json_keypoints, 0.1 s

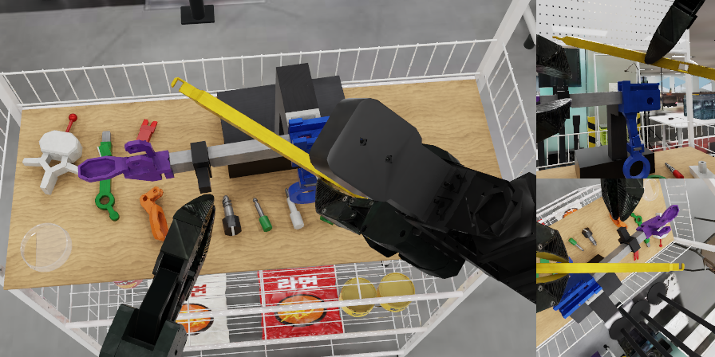R 480 -40 258, 57 35 -74, 76 -57 31, 12. L 476 82 212, 92 -40 1, 3 4 -100, 23. Camera 239 38 774, 43 -3 -90, -8 -100 0
{"right": {"points": [412.1, -82.4, 346.7, 468.3, -31.2, 252.5, 492.5, -49.4, 262.5]}, "left": {"points": [365.4, 129.8, 210.7, 476.3, 83.1, 190.7, 474.9, 81.5, 234.1]}}

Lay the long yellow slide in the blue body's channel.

{"right": {"points": [403.3, -88.5, 336.6, 475.0, -44.0, 250.8, 489.5, -54.0, 260.0]}, "left": {"points": [366.2, 127.9, 189.3, 481.4, 92.4, 170.8, 480.1, 92.6, 214.7]}}
